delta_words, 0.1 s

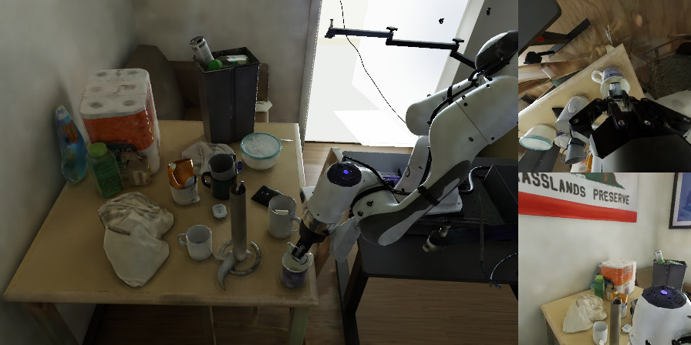R 132 874 655, -18 98 13, -55 1 -84, 26. Camera 1000, 2 66 75, 100 -2 0

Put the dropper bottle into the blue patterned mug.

R left 7 down 24 near 1 ccw 1 tipleft 2 close 26
